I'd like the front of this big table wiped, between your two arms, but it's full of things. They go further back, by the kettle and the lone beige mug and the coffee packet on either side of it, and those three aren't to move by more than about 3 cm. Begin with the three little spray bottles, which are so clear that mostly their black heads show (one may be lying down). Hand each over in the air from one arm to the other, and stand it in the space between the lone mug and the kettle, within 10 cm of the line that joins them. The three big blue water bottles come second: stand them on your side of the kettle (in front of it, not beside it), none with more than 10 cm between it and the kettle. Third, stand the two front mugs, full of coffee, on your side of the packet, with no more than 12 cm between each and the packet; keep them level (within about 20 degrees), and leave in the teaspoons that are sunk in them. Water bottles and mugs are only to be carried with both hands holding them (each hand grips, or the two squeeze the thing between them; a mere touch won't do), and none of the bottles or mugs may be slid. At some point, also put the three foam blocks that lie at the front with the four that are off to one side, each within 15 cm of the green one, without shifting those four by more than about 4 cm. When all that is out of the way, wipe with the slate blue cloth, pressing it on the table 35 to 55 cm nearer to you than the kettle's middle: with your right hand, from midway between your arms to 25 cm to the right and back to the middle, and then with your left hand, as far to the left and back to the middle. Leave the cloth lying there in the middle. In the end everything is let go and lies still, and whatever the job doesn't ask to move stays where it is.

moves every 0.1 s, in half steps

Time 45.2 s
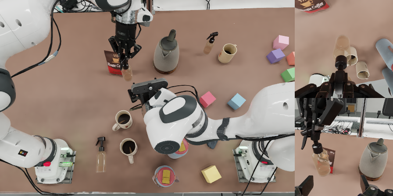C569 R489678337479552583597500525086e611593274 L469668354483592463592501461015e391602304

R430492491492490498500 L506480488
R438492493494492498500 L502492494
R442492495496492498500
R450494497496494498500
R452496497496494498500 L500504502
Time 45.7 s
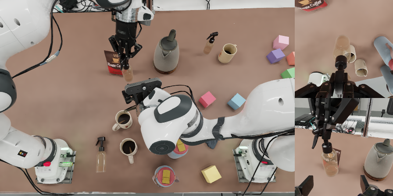C569 R484677335476553581596501527086e609594276 L469666353483591462592500461015e391602303

R452494499496494498500
R450494499498492498500
R450492499498492498500
R452494499498494498500
R458496502496494498500
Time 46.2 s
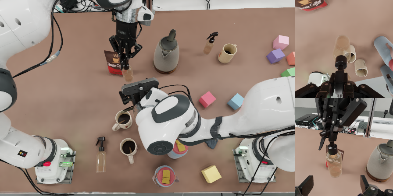C569 R481676334475553581596501529086e608594277 L469666353483591462592500461015e391603304

R462498504
R466500504
R468500504
R468500504
R472500504
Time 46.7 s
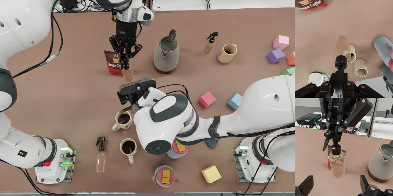C569 R479675334474554580595500531086e607595279 L469666353483591462592500461015e391603304

R478502506
R488502504
R498502504
hold
R506496500
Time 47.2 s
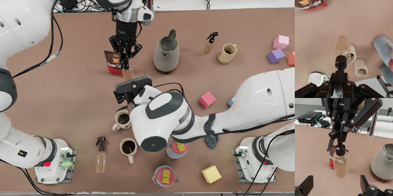C569 R476676335474555579595500532086e604596282 L469666353483591462592500461015e391603304

R506494498
R506494498
R506496500
R506496500
R506496500
R506496500
R506496500
R506496500
R506496500
R506496500
R506498500
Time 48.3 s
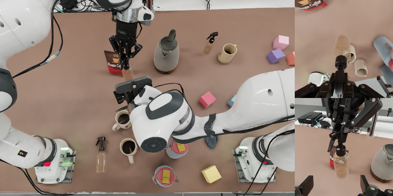C569 R476676335473555579595500532086e604596281 L470666353483591462592500460015e391602304

R506500500
R506502500
R504502500
hold
hold
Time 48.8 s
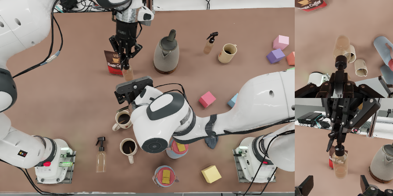C569 R477676335474554580595500532086e605595281 L469666353483591462592500460015e391602304

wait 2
R498504504
R498506510
R494516522
R490524532
R479540548
R471556560
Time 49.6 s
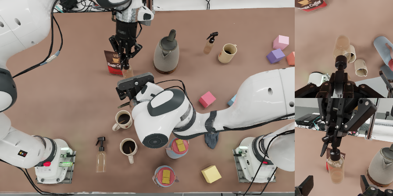C569 R478676340475552581595498531086e605596282 L469666353483591462592500460015e391602304

R461570566
R457574564492500502500
R453564549492500502500
R450554541492500502500
R452546533492498504500
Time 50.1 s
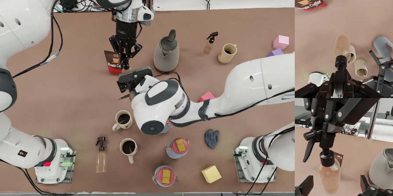C569 R476684351475553581595497530086e600599290 L469666353483591462592500460015e391602304

R454540529494498504500
R458538526494498504500
R460534522494500504500
R462534518494500504500
R462532516494500504500
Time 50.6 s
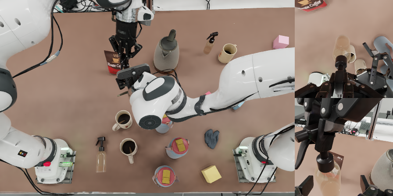C569 R475687355475553581595498531086e598601294 L469666353483591462592500460015e391602304

R464530514494498504500
R464532514494498504500
R464532514494498504500
R466530510494500502500
R466528508494500502500
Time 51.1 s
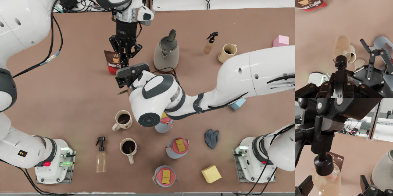C569 R474688357475553581595498531086e597602295 L469666353483591462592500460015e391602304

R468526504494500502500
R468524504494500502500
R470524502
R470522502
R474524502496498502460
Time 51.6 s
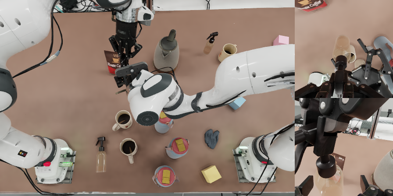C569 R472689358474553581595499531086e596603296 L469666353483591462592500460015e391602304

R480522500496498500460
R488518500498500500460
R496508498498500500460
R502500500500500500460
R508498500502500500460
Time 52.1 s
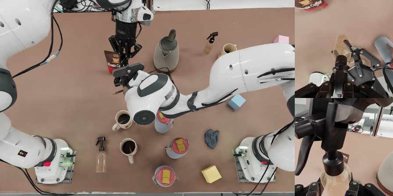C569 R469692358474555579595500531043e594605299 L469666353483591462592501460015e391603304

R508498500502500500460 L502498498
R508498500502500500460 L502498498
R508498500502502500460 L502498498
R508498498 L502498498
R508498498 L502498498
R508498498
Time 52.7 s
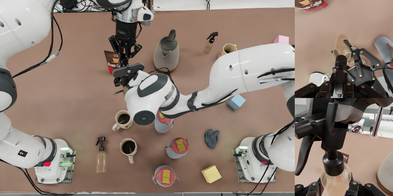C569 R469692358474554580595500531043e594605299 L469666353483591462592501460015e391602304

R508498500
R508498500
R508498500
R508498500
R508498500
R506498500
R506498498
R504498500
R504498500
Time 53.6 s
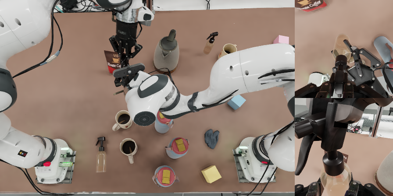C569 R470692358474554580595500531043e594604299 L470666353483591462592500460015e391602304

hold
hold
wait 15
L496500500502500500539
L496500500502500500539
L496500500500500500539
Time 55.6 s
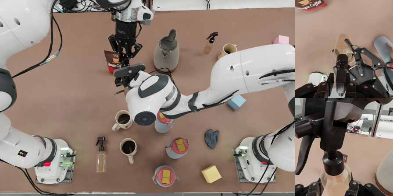C569 R470692358474554580595500530043e594604298 L469666353483591462592500461029e391602304

L500502498502502500531
R494498496 L508506496500502498519
R494496494 L510506494500502498507
R494498494 L510506496
R494498494 L510506496
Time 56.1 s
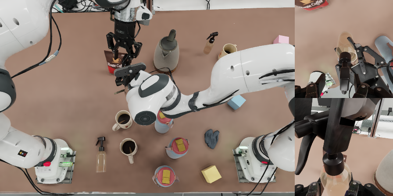C569 R471692359475554580595500530043e594604298 L468666353483591462592501461055e391602303

R494500494 L510504498
R494500496 L508502500
R496500498 L504500502
L502500502
hold
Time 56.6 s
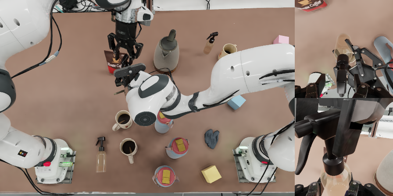C569 R470691358474554580595500530043e594604298 L469666353484591462592500460055e391602303

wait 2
L502494502
L502486506
L506468512
L510448520
L502430534
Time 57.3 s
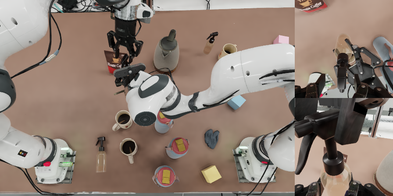C569 R470691358474554580595500531043e594604298 L469662354485592463592499460055e391602303

L496422546
R508502500 L469450552498500504493
R518504502 L445484555498498504493
R524506502 L433510549496498504493
R536508504498502500490 L418520539496496504500
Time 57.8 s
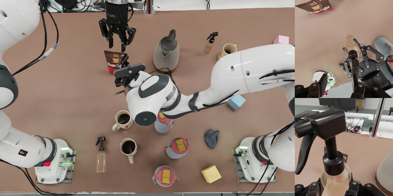C569 R470692358474554580595500531043e594604298 L462654361486592463592498461047e390603305

R546510504500504500490 L404522525496496506500
R550508505 L404520511498496506500
R564510505500506500490 L402518493500494504500
R578512505500508502490 L402520481500492502500
R584514505500508502490 L408520473500492502500
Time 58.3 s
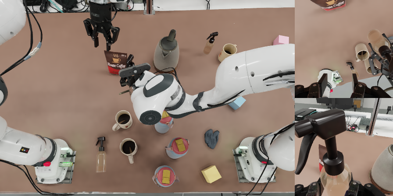C569 R477694359476555580596499529043e597602296 L446658364485591460593500464047e384599301

R598514507502510502490 L408524463500490502500
R608516509502510502490 L413526453498488500500
R606516509502512504490 L421526449498488500500
R610516511502512504490 L425528441498486500500
R612516511502512504490 L427528433500486500500
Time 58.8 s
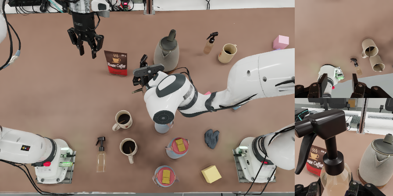C569 R491698361480555581597499524043e603598291 L431663357487590458596500471047e378594287

R608514511502510504490 L435528431500486500500
R608514513502512502490 L441528425500486500500
R610514515502512502490 L445526419500486500500
R604512515502512504490 L451524423500486498500
R604514517502512504490 L455528420500486498500
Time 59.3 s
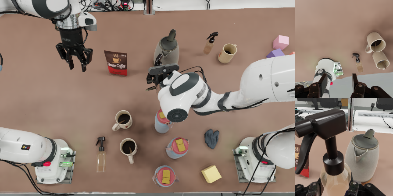C569 R508701364486556582598499518043e609595285 L421668344489589455598501479047e374592272

R606514519502512504490 L459532418500486498500
R600512519504510504490 L465534422500486498500
R598512525504510504490 L471540422500486498500
R598512529506510502490 L477546422502486498500
R590510529506508502490 L483546428502488498500
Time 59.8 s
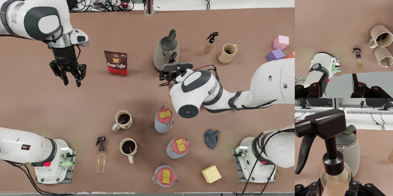C569 R524705369493557582600499509043e613593281 L415676330493588453599500486047e371592258

R590512535506508502490 L489550428502488498500
R588512539506508504490 L493554428502486500500
R584510539506508504490 L499552432502488500500
R582514545506508504490 L505556432502488502500
R579516549506508502490 L513560432502488502500
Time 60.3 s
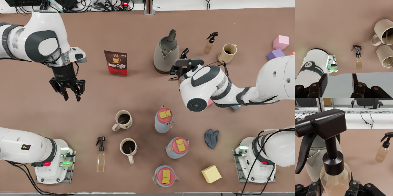C569 R539709377499556583600499502043e615593281 L413688317497587451600499492047e369594247

R573516547506506502490 L517558436504490502500
R569522551504506502490 L519560438504490502500
R565528555504508504490 L521562438504490502500
R559532555502508504490 L521558442504490502500
R553540559502506502490 L525560442504492504500
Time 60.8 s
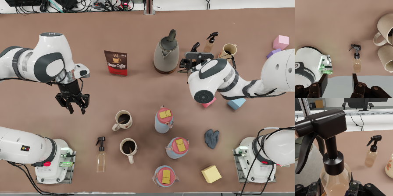C569 R552710387505554584600499494043e616593284 L415702307499587450600499496047e368596241

R549550565500506502490 L527562444504492504500
R541552564500506502490 L529558448502492502500
R535554574500506504490 L531560448502492502500
R529554582500506504490 L533562448502492502500
R525552580502506504490 L535560450502494502500
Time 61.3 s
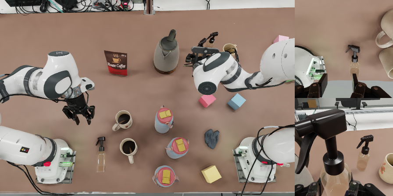C569 R562716398510555583599499488043e616595292 L418715298501587450600499500047e368597240

R525556586502506502490 L539562450502494504500
R525558588502506502490 L541566450500496504500
R521556584502506502490 L542560454
R519558588502506502490 L542560454494496504500
R517562590504506502490 L546558457492496502500
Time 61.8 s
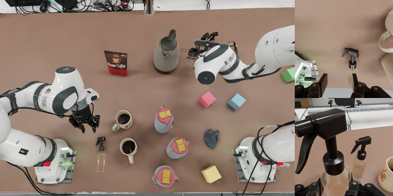C569 R569723412516555582598498482042e615599304 L422728291502588453600499502047e368596241

R511554574 L542546462492496502500
R505566558 L542542462492498502500
R500576544 L544542462492498504500
R498582532 L546544461492498504500
R496584526 L546546459492498504500e539486576
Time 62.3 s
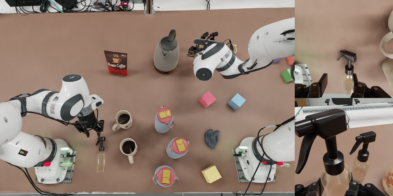C569 R572732419517555582598498480042e614605315 L425737287502588453600499503047e371594249

R494568520 L540534462492498502500e533488564
R492560516 L534520470492498502500
R490552514 L528506478492498502500
R490538514 L528500484494498500500
R490538512 L528496486494498500500
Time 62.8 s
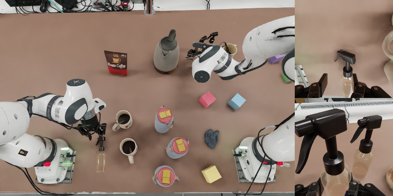C569 R572740420518556581598498480042e612609321 L426740285502588452600500503047e374593254

R490536512 L528496486494498500500
R490534510504498504490 L526496486
R490534510 L524498488
R490534510504498502490 L516498490
R492536510506498502490 L508498494
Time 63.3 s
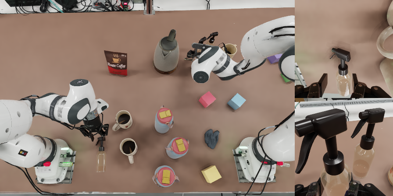C569 R572743421518556581598498479042e612611323 L430740283502587450600500504047e375593257

R492538508506496502490e504528534
R490538508506496502490e504530536
R488534506504496504490 L496498502
R488528508504496504490 L496498502
R488520508504496504490 L496498502
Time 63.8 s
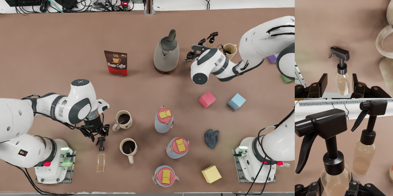C569 R572746421518556581598498479042e612613325 L430740283502586450600500504047e376593258

R488516508504496504490 L496498502
R488516508504496504490 L496498502
R490516506504496504490 L496498502
R492516506 L496498502
R496514504 L496498502
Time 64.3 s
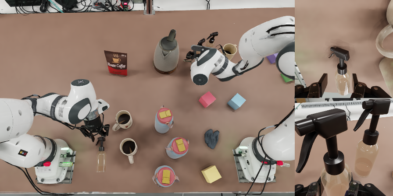C569 R571747422517554582598499481043e612614326 L430740283502586449600500504047e376593258

R496512500 L496498502
R498512496 L496498502
R498512494 L496498502
R498512494 L496498502
R498512494 L496498502
R498512494 L496500502
R498512494 L496500502
R498512494 L496500500
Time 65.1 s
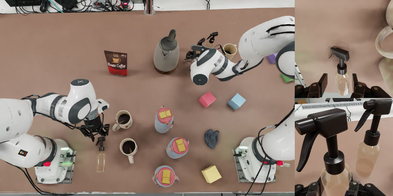C569 R571747422516554583598500481043e613614327 L430740283503586450600500504047e375593257

R498512494 L496500500
R500512494
R500512494
R498512494
R500512494
R500512494
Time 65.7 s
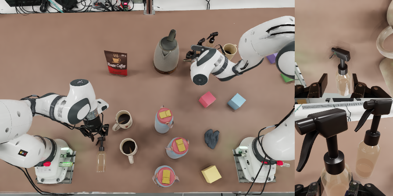C569 R571747422516554583598500481043e613614327 L430740283502587450600500504047e375593257

R502506498500500500530 L500504496
R504498500500500500530 L502510492
R504498500500500500530 L502524484
R504496500500500500522 L504538476
R502490504500500500510 L508556468
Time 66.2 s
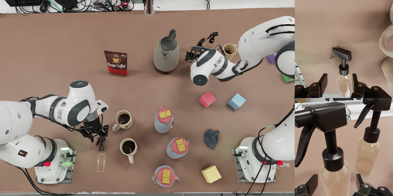C569 R571748422516554583598500481072e613615327 L429742282502587451600500504047e375593257

R502486504 L510566462
R502486504 L512560464
R502488502 L514558464492498500500
R502490500 L516552468492498498500
R502490498e514496500 L516546470492500498500
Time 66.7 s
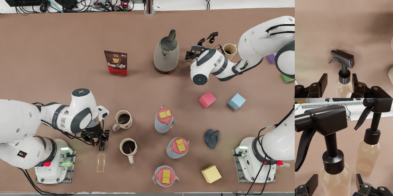C569 R571748423516554583598500480072e613615328 L429750278501588453600501505047e379592264

R502490498e514496500 L516540472492500498500
R502492498 L516536474492502496500
R506494498 L518534476494502496500
R504496496 L518532476494502496500
R500496494 L518530476494502496500
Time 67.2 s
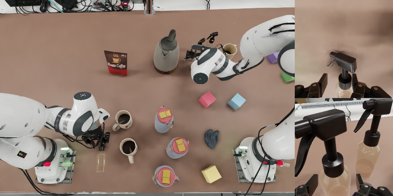C569 R571747423516554582598500481072e614615328 L428753276501588453600502506047e382593270

R500498494 L518530476494502496500
R502498494 L518526478494502494500
R504498496 L518522480494502494500
R506496498 L518518482492502494500
R504496498 L516516484494502496500
